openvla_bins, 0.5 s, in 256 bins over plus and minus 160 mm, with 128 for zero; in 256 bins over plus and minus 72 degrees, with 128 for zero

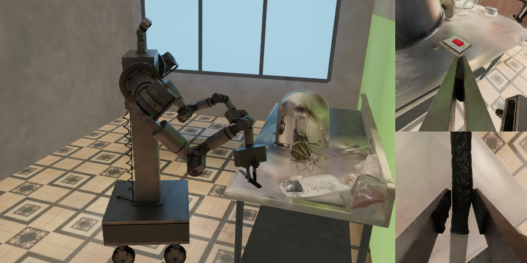R 276 243 1814, 9 98 15, -91 15 -39, 26. L 326 -13 2350, 44 72 -54, -82 6 -58, 0. Base. Camera 891, 0 -94 -34

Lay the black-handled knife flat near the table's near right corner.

126 148 130 128 128 128 0 128 128 128 128 128 128 1 128 128 128
